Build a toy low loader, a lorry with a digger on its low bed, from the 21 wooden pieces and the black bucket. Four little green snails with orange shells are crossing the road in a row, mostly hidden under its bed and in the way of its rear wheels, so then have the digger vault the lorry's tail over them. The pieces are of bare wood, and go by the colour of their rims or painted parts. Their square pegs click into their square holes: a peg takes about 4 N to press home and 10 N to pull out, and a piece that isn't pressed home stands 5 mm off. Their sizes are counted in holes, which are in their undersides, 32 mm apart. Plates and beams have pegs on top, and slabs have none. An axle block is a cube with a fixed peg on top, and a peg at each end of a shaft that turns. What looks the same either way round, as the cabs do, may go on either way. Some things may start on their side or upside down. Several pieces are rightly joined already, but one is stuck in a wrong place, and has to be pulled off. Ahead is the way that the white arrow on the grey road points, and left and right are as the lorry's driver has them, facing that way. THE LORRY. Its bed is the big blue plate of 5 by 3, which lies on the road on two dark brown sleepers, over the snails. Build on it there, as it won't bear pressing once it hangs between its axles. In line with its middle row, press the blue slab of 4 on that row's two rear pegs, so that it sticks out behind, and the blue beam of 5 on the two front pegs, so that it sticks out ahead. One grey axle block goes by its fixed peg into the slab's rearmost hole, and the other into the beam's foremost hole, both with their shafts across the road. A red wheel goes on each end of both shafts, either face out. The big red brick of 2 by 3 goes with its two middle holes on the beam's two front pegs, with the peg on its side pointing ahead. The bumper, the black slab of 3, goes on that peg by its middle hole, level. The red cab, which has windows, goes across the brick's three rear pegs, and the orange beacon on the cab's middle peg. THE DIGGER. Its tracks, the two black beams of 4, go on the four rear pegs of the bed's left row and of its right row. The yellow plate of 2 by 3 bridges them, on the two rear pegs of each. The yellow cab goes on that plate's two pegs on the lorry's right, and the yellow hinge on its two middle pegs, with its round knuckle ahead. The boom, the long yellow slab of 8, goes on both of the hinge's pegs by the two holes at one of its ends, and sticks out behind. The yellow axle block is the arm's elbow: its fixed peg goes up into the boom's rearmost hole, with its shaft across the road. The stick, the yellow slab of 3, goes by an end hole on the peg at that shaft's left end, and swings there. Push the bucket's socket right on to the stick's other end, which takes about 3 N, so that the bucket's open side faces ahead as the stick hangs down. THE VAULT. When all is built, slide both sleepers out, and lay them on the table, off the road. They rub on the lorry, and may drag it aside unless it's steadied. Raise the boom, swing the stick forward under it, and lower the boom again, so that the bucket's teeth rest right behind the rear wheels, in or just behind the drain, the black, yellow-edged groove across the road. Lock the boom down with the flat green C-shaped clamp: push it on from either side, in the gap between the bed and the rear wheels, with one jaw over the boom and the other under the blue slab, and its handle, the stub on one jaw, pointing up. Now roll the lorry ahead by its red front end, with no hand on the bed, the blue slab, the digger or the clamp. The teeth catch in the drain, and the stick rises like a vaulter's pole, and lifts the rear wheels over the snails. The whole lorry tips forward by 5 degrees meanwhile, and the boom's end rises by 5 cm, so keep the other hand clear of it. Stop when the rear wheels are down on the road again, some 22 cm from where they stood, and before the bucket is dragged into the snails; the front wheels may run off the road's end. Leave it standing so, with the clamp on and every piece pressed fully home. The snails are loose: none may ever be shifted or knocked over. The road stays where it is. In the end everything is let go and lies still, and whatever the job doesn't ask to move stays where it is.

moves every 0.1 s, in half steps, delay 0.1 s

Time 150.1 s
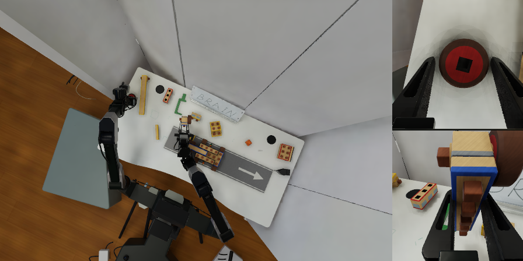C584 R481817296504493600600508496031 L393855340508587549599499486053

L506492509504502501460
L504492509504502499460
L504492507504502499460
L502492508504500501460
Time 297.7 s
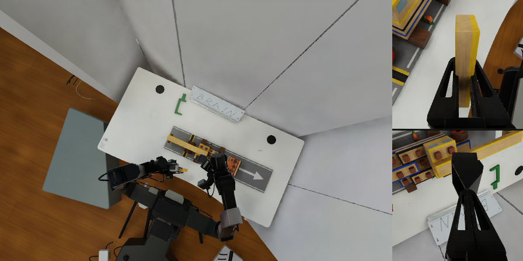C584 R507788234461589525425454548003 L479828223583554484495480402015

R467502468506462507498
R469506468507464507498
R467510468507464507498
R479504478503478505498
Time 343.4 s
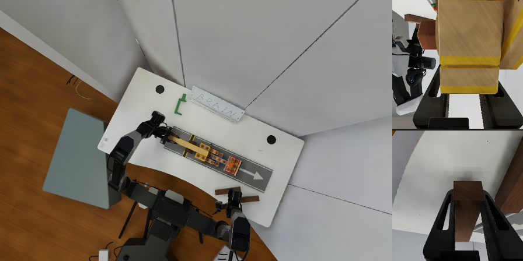C584 R557850176525597503491500600030 L472826267579549464541500591031

hold
R500508502500502500490 L500500500498500500514
R500516500 L500500500498500500509
R500520498 L485476507500500500507
R499518496 L472452514504502499500
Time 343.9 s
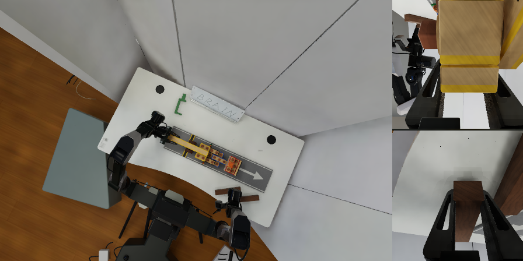C584 R557852177525597503491499600030 L471825267579549463542501591040

R500512498 L477454515
R500508498 L476458513517504492500
R500508498 L469464506527510492500
R500506498 L468472504531510492540
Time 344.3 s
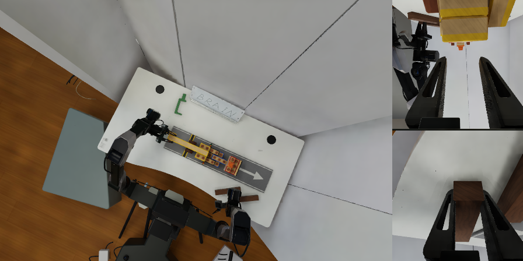C584 R557854176525597503491499600030 L465818269579550465545490589040

R502504498 L476480503535510491540
R500504498498502500514 L479492498535512491540
R500504498498502498508 L481496498535512491523
R496474499498502500507 L482498502535512491510
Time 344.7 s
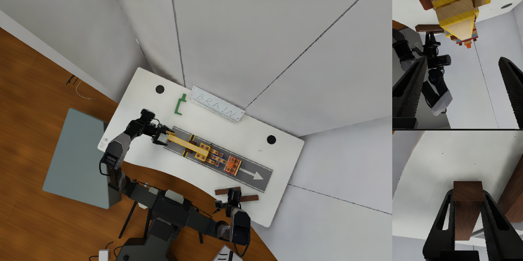C584 R557854176526597502492500600039 L461815270580553472551465579092

R492442502 L484498503535512491500
R480432533509504504500 L486498503531510492500
R467438558512506508500 L488500502527510492500
R466454556510504510500 L490502502522508496500
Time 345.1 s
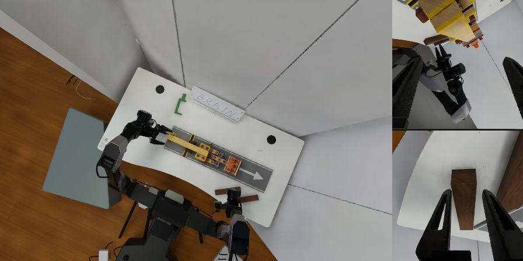C584 R553845178522597500496501600038 L458815271581554477554446564093

R463466557507504513500 L491504504522506496500
R459472559505508513500 L491504504523508493500
R457474562505508513500 L491502504523508493500
R457478560503506516500 L493502504521508494500
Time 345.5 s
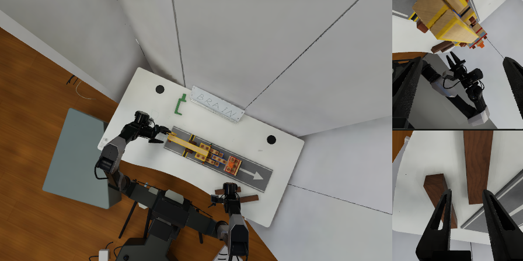C584 R546839188513599503502497600038 L456815272582554482554434552093

R455478560503506516500 L493504504523510493500
R457478560503508514500 L493504504521508494500
R457478560503508514500 L493504504521508494500
R455476562503508516500 L495504505523508493500
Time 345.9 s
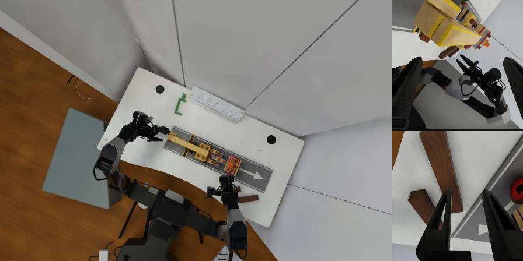C584 R538834199503600504509496600038 L455816273584553486554424537093

R455478560503508516500 L495506505521508494500
R455478560503508516500 L495506505521508494500
R455478560503508516500 L493506506524508495500
R457478558503508514500 L493506506524508495500
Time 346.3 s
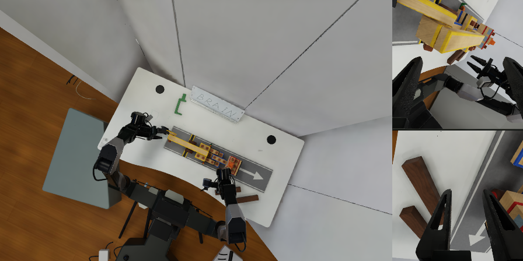C584 R530829211492599507516494599038 L454816275585551490552417520093

R457480558503508514500 L495506505521510494500
R453478561501508516500 L495508505521510494500
R455480558503508516500 L495510507519508494500
R455480560503508514500 L493512506519508494500
